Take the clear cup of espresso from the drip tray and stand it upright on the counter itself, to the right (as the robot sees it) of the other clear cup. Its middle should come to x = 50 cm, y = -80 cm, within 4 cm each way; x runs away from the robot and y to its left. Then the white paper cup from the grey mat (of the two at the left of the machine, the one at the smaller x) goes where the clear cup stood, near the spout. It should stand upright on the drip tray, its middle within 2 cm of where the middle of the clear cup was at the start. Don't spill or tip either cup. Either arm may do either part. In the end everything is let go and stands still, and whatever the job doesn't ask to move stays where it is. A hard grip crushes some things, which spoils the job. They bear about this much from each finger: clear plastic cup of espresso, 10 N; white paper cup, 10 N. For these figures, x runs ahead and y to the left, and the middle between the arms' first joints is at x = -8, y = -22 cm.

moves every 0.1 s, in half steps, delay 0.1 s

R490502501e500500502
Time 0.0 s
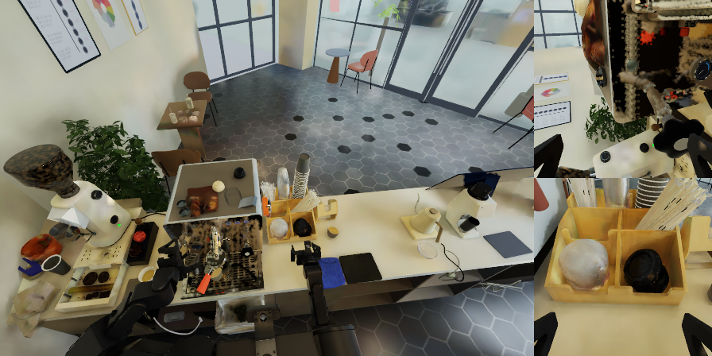C545 R535757385487537592599501513099e561782277 L408689347490535593503594465099e352704267

R464502500502494502500e496500504
R424506498504486502500e491502507
R390512493506480503500e485502511
R357520485506476503500e478502514
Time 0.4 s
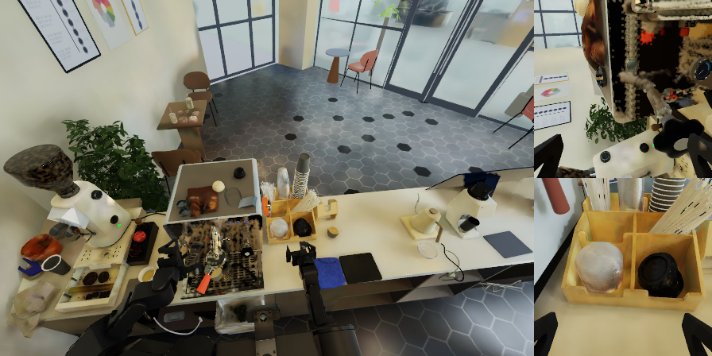C545 R526757384481534592598502520099e560782278 L408689347490535593503594465099e352704267

R332524471508472505500e470504515
R312522455508468505500e466504517
R308522434508466503500e462504516
R307514418512464505500e460504516
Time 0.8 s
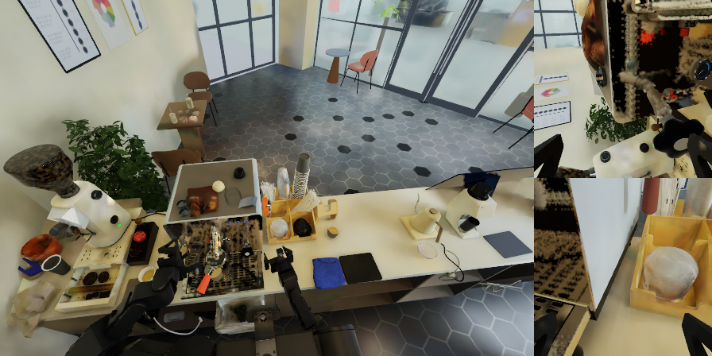C545 R494761378462527589592503538099e556782281 L408689347490535593503594465099e352704267

R317510403514466505500e460502514
R330506390514466505500e461502512
R347502384514468505500e461502510
R374496391514472505500e463502508
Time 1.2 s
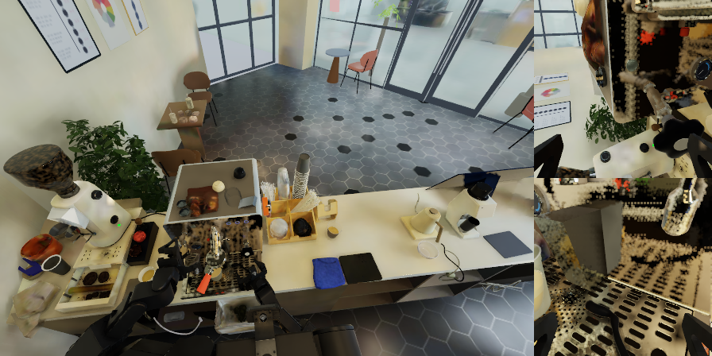C545 R457762356440515578579502561099e549782284 L408689347490535593503594465099e352704267

R397496401512476505500e467500507
R429494424510484503500e474500503
R455494453506490501500e482500502
R480492482e488500501
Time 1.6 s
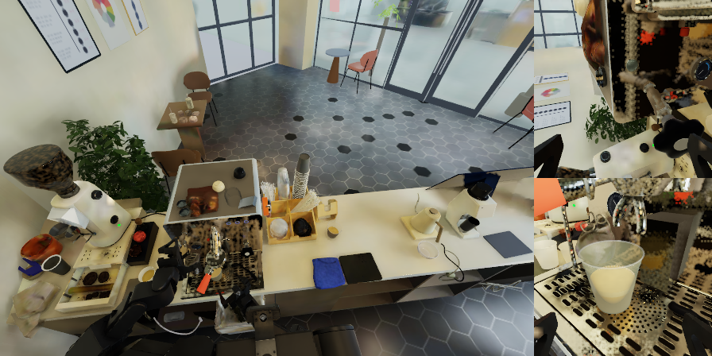C545 R443762341430511570571501571099e546782285 L408689347490535593503594465099e352704267

R492492497
R496490502
R496492502
R496490502
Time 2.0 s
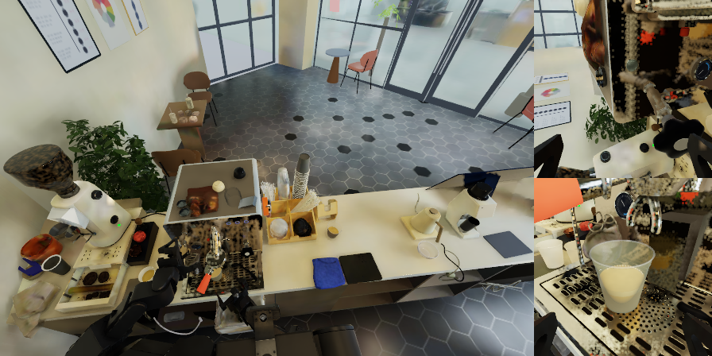C545 R442762339429510570570500571099e545782285 L408689347490535593503594465099e352704267

R494492499
R496494500
hold
hold
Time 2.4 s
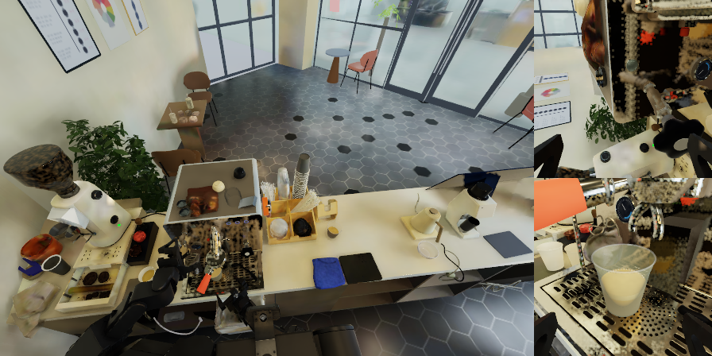C545 R441761339429509570570500571099e544782285 L408689347490535593503594465099e352704267

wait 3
R489504513502502502491
R479506524504502504491
R466514537500504502495
R461520544498506500500
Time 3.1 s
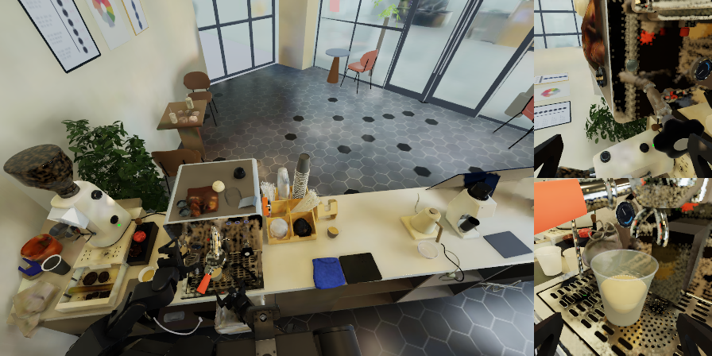C545 R438761342430506571571499570090e541782287 L408689347490535593503594465099e352704267

R461522546496506500500
R466522543494504499500e468488541
R474522538494504501500e475486544
R471518531
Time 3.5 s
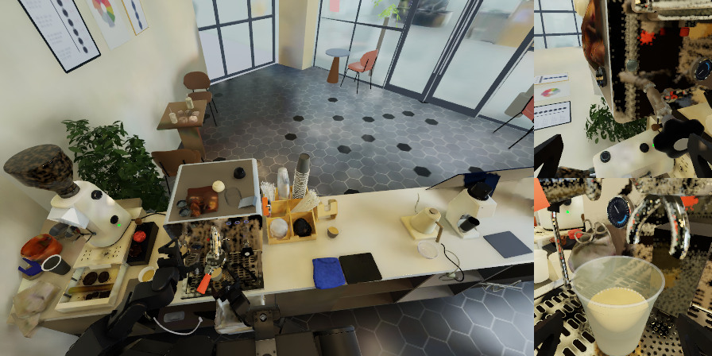C545 R432763351433505574575498567090e533781292 L408689347490535593503594465099e352704267

R470520519494498499500
R472514519494500501500
R484510515494500501500
R488510515492500501500e493490529
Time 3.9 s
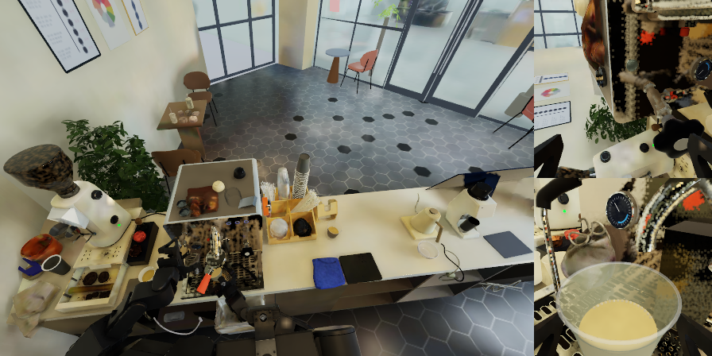C545 R426765355434505575575497567090e530779298 L408689347490535593503594465099e352704267

R492510517494500503500e496488536
R489508511
R498518502494500499485
R500516498492500499485
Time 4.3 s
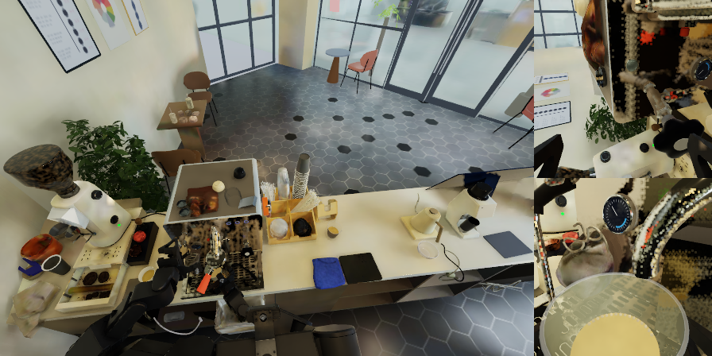C545 R425764358434505575575498566087e528777303 L408689347490535593503594465099e352704267

R498510496494498501491
R498508496
R500510496494498501500
R500510496494498501500
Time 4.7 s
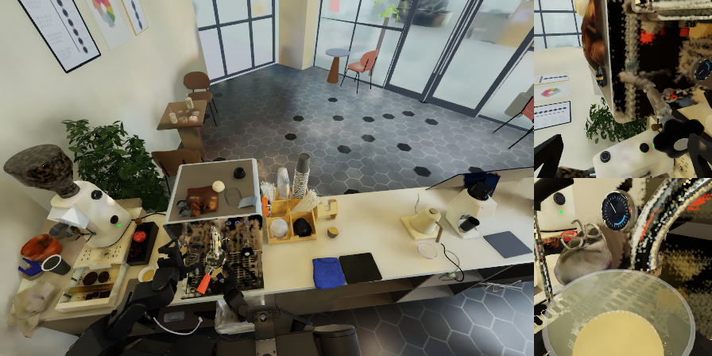C545 R425765358434505575575498566075e528777303 L408689347490535593503594465099e352704267

R500500498
R500494498
R500484498
R500476498e503490528
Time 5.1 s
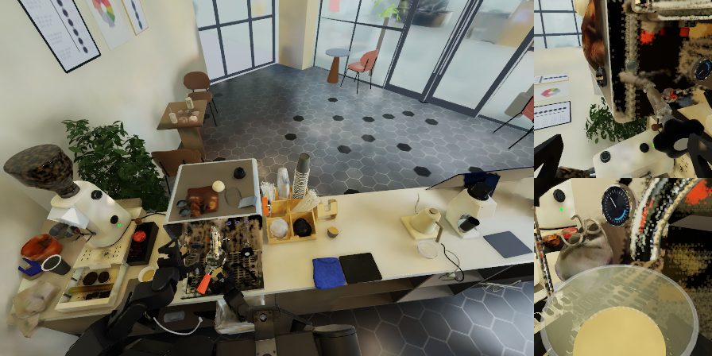C545 R425766358434508575575499566075e528777303 L408689347490535593503594465099e352704267

R500476500e503490528
R500478500
R510496503
R510498501
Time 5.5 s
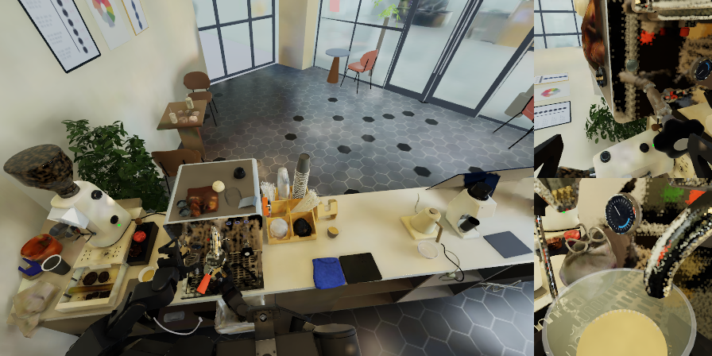C545 R423763358434507574575500567075e527775306 L408689347490535593503594465099e352704267

R508498501
R508498501
R506498501
hold
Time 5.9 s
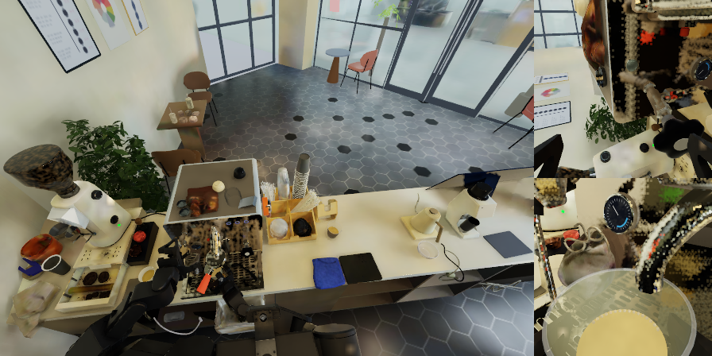C545 R424764358434507575575499566075e528775306 L408689347490535593503594465099e352704267

hold
hold
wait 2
R509500493
R516498484
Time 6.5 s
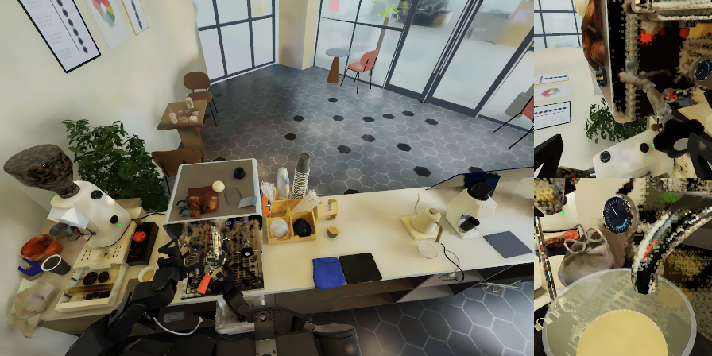C545 R425763358434507574575500567075e529776306 L408689347490535593503594465099e352704267

R523494474 Le496470479
R524496466502502498500 Le495462473
R531492467e529506495 L492500495499496506500
R537488468e536504498 L504500498
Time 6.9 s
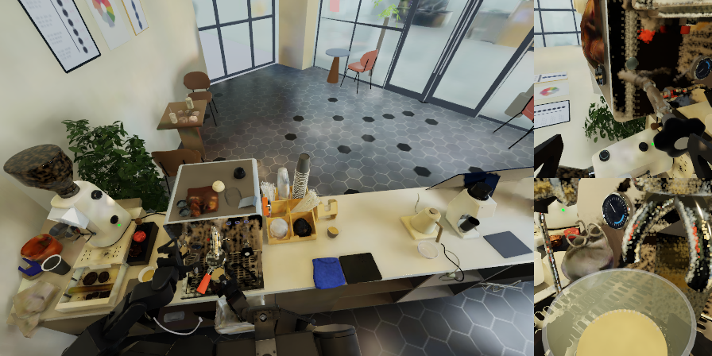C545 R429763354434508575575501566075e533777304 L407689347488536593503593465099e352700264

R553484473 L510500501e497478486
R566476481 L506500501e498472482
R572474479 L494500497
R572474481 L489500491500498498500
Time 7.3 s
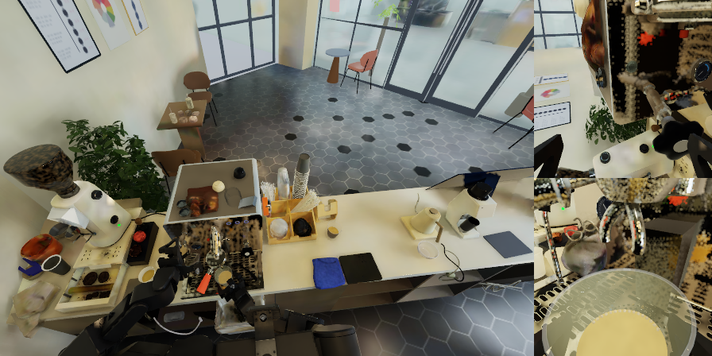C545 R440762349434509575575500566075e543777304 L409689347489535593503594465099e352697262

R574474483 L485504484499500494500
R574474487 L474506477498496496500e507416396
R577476496504504502500 L469504469501496494500e540322347
R578480502504506502500 L464512460499496494500
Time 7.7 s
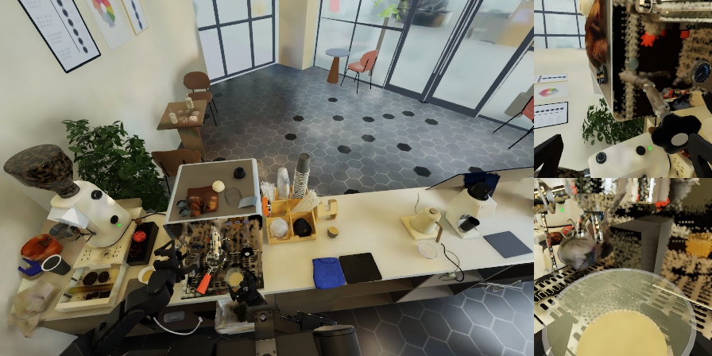C545 R453759346434509574574500567075e556777302 L407688344494533594510594468099e353687250

R578482506504506500500 L455530453490492499500
R577490510502506500500 L462520462499496488500
R577492514500508502500 L459520466502496484500
R577494518500508500500 L453520465499492486500
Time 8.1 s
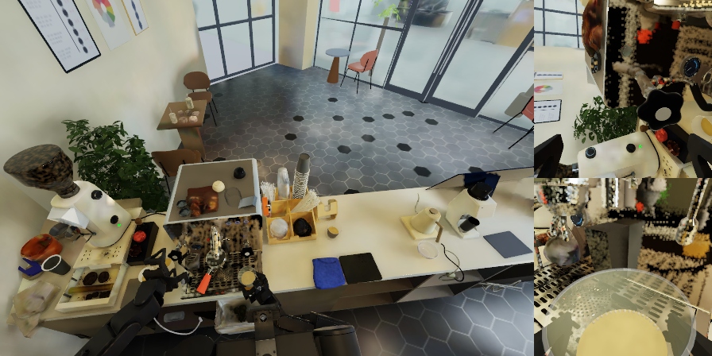C545 R468757347436508576577499564075e570774300 L401691337495535594516593466099e363662227

R575496518500508500500 L453522469502490484500
R576494520502508500500 L454524473504490480500
R574498520500508502500 L452528473504490480500
R576498520500510500500 L450526477504488480500e518512464
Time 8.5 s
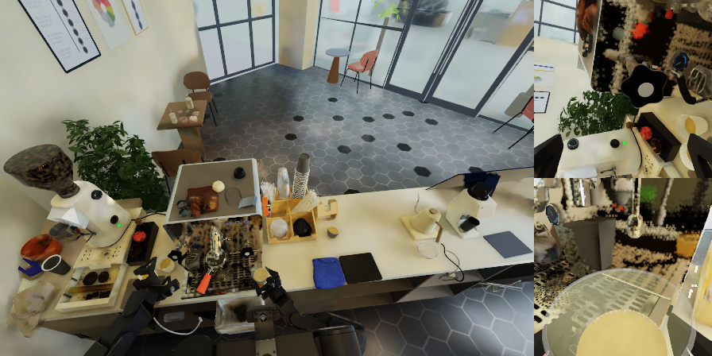C545 R483756351439508579579500561075e583769298 L395696332497535594528590468099e370659217

R576496520502510500500 L448530481504488478500e511516471
R575496518502508500500 L445526486508488479500
R578498520500508498500 L441532484504486480500
R578498520500508498500 L444530482506486481500
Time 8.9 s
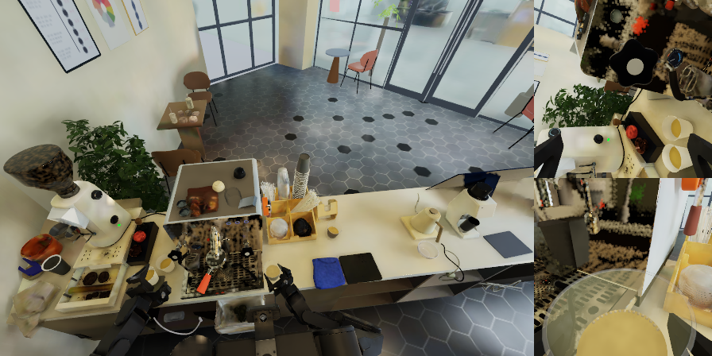C545 R497756354444508582582500557075e595762295 L388702329498533594542586470099e372660213

R576496520502510498500 L444530482506486479500
R574498520502510500500 L444532482504486478500
R572500519502508500500 L442530482506486479500
R574502522502508498500 L442530480506486481500
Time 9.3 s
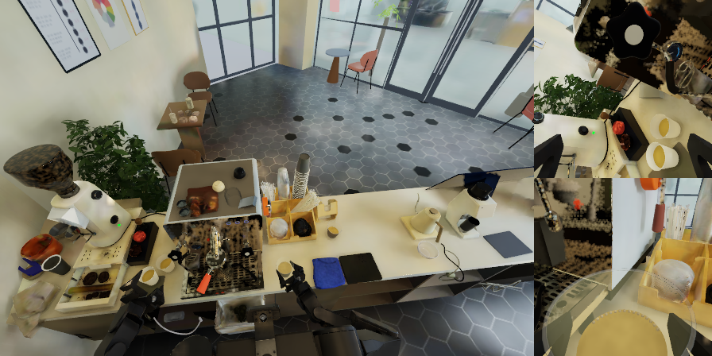C545 R511756358448507585585501552075e606754291 L382709327499531595556579475099e372661212

R576502522500510496500 L440532480504484480500
R578506524500510496500 L442532480506484479500e501520486
R576508524500510498500 L442532480506486481500e501522486
R580512528500512496500 L442532480506486481500
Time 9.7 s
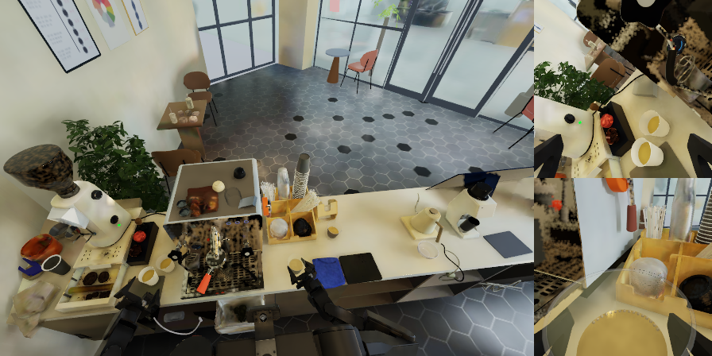C545 R525755362452507587588502548075e615744288 L375715324498530596568570479099e371663211

R580514528500510496500 L440534478506486481500
R583518531501512494500 L442534478506486481500
R585520533501514492500e525462476 L442534478506486481500
R581522530500512496500 L444534480506486481500
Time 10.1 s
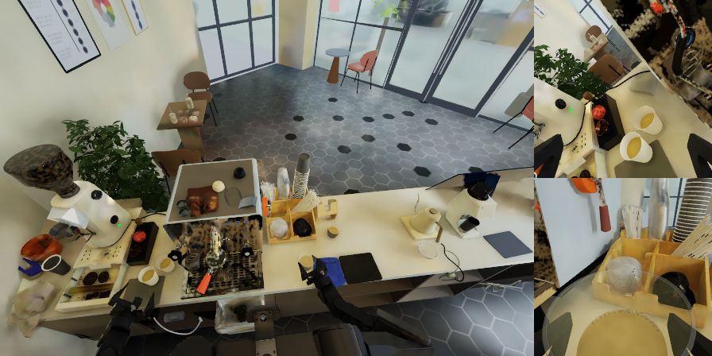C545 R538756366456506590590502544075e622734284 L368721322497527596579559485099e371666211

R583522531500512496500 L446536480504486482500
R587524533499514492500 L453532483503490486500
R587522535499514494500 L461528486503492486500
R583522531500514496500 L463524488505492488500
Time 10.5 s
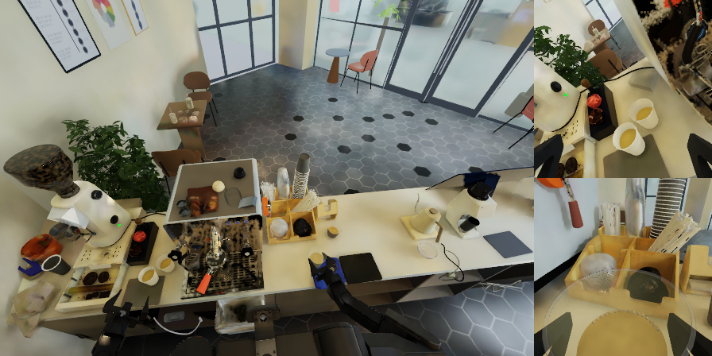C545 R552758371462506592593502538075e625728282 L361727319496526596587549491099e370667211

R585524533500514496500 L471516491505494494500
R585524533498514496500 L481510494
R587524533499514494500 L486504497
R587524533501514494500 L488504497
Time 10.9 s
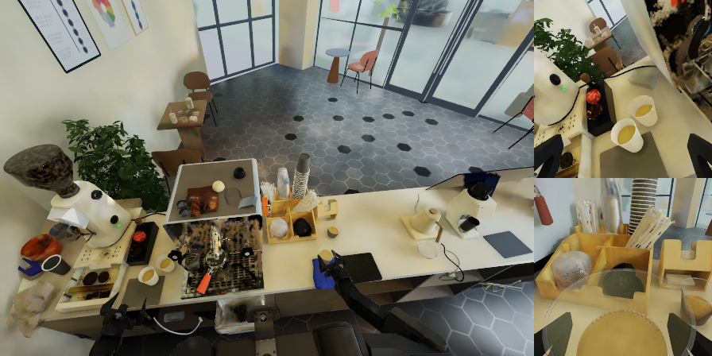C545 R565761376468506595595502532075e627724281 L358729318495525597589545492099e369668212

R587526533500516496500 L488504497
R589528533498516496500 L490504495
R587526533498514496500 L492502497
R589522535500516496500 L494500497
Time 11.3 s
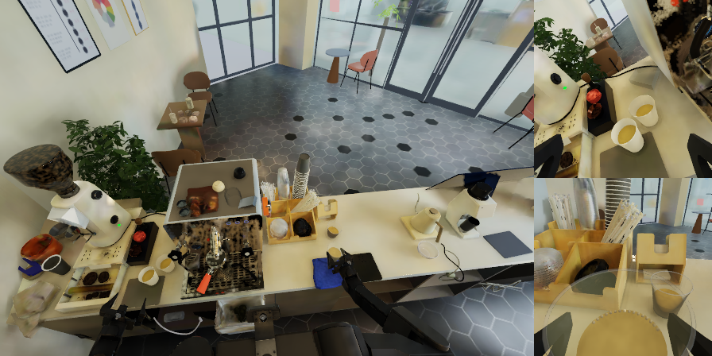C545 R578766381475507597597502525075e628722281 L357729318495525597589545493099e369669212

R591518537503516494500 L496500498
R588514539502516496500
R589518537500516498500
R587518535502516498500
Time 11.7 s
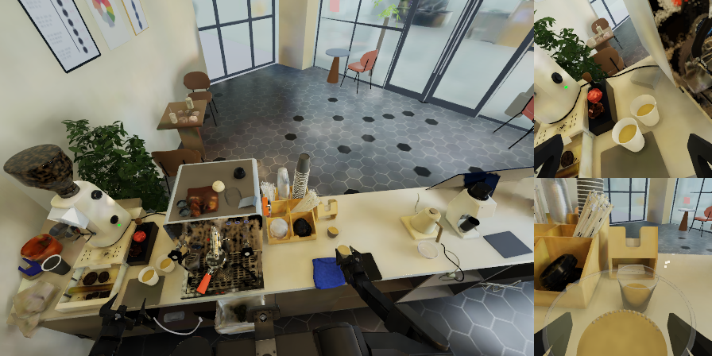C545 R592770387482508598598501518075e627722282 L357730318494524597589545494099e369669212

R585520535502516498500
R583524535502516500500
R579526538502516502500
R578528542500516500500
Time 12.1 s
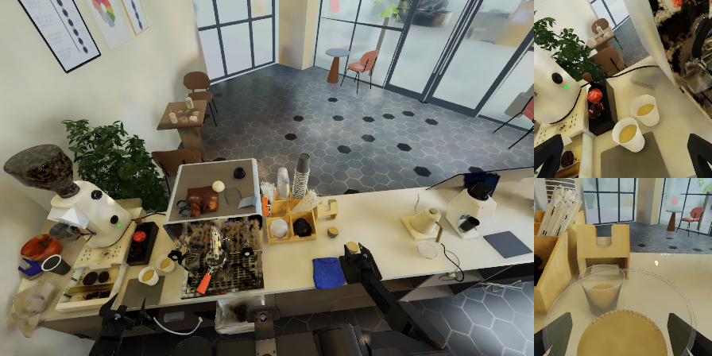C545 R605772393489507599599500511075e626724284 L357729318494524597589545494099e369669212

R567532549500514500500
R559536554498512500500e472548537
R544544559498510498500
R536542562500508496500
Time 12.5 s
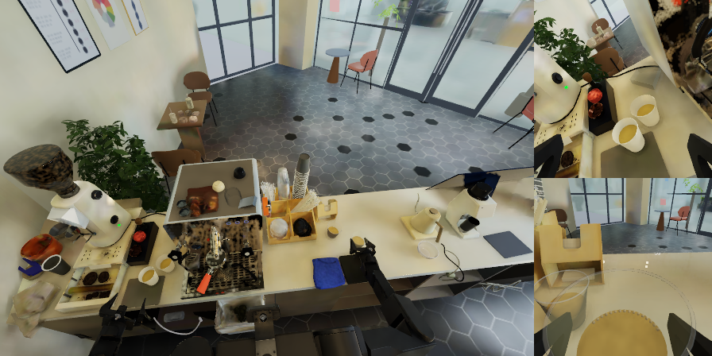C545 R616776403495507600600502505075e623730290 L357729318494524597589545494099e369669212

R527538569498506496500
R523540567498504496500
R514534540
R515536534494506497500
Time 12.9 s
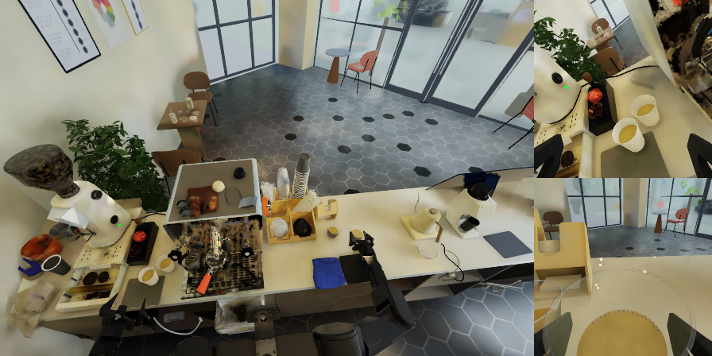C545 R620779416497505600600502503075e616736302 L357729318494524597589545494099e369669212

R509534535494502495500
R504530545
R497526528
R503534514
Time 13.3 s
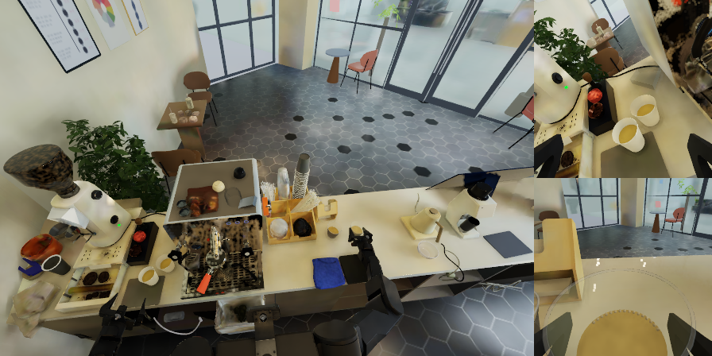C545 R621782423498505600600502502075e611737311 L357729318494524597589545494099e369669212

R503534510
R498532516
R491532513
R493532507
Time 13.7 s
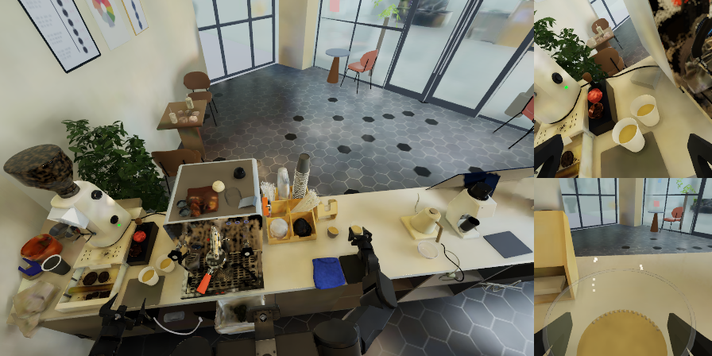C545 R622785425498505600600501501075e607737316 L357729318494524597589545494099e369669212

R496532504
R494528501
R492528501
R488526501
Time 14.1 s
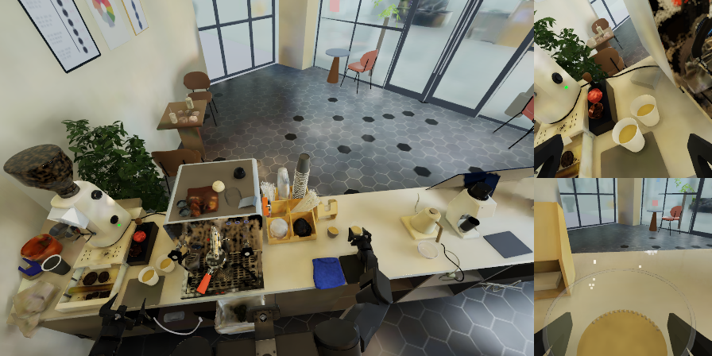C545 R623788426499505600600501501075e604737320 L357729318494524597589545494099e369669212

R488522503
R488518501
R488514503
R488514503
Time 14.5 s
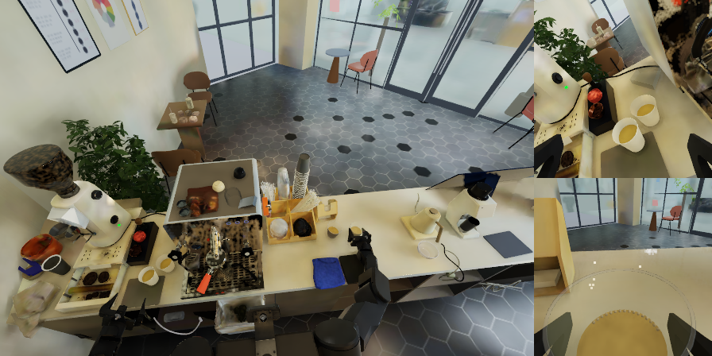C545 R623789426499506600600501500075e603737321 L357729318494524597589545494099e369669212

R486514503
R484514502
R486510503
R492508501
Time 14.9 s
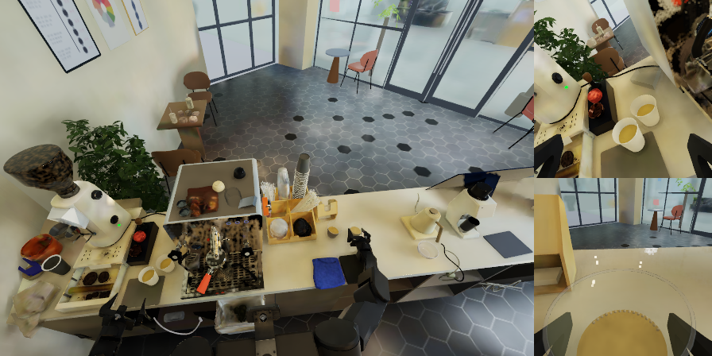C545 R622789426499506600600500501075e603738321 L357729318494524597589545494099e369669212

R496508500
R498508498
R498506498
R498506498
